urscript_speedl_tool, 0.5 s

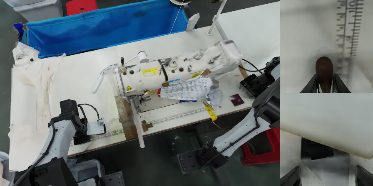R 546 798 325, 5 100 4, 55 0 -83, 63. L -244 791 110, 0 100 -1, 26 -1 -97, 19. Camera 811, 0 93 37, 100 0 0

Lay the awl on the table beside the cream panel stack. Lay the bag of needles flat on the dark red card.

speedl(in_tool([0.011, 0.001, -0.020, 0.00, 0.00, 0.00]), a=5) # right
rq_move(90) # right
speedl(in_tool([0.000, -0.002, -0.008, 0.00, 0.00, -0.01]), a=5) # left
rq_move(47) # left
